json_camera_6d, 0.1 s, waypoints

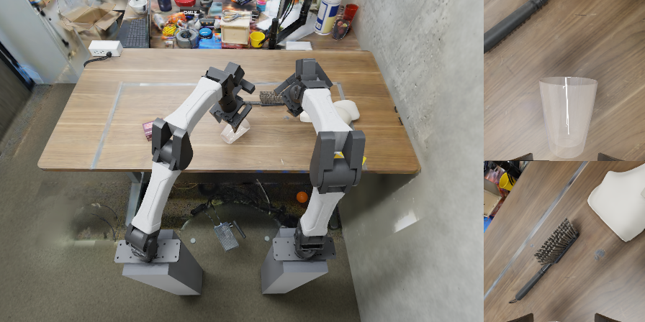R 149 -214 940, -3 -22 98, 63 75 19, 69. L -56 -133 974, 17 29 94, 79 54 -30, 74. Camera 861, 1 -52 -85
{"right": {"position": [0.149, -0.214, 0.940], "rotation": [0.773, -0.623, -0.117, 0.633, 0.751, 0.187], "gripper": 0.069}, "left": {"position": [-0.056, -0.133, 0.974], "rotation": [0.592, -0.795, 0.135, 0.788, 0.536, -0.302], "gripper": 0.074}}

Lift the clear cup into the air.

{"right": {"position": [0.149, -0.214, 0.941], "rotation": [0.773, -0.624, -0.118, 0.634, 0.751, 0.183], "gripper": 0.068}, "left": {"position": [-0.053, -0.130, 0.980], "rotation": [0.595, -0.791, 0.145, 0.786, 0.535, -0.309], "gripper": 0.074}}
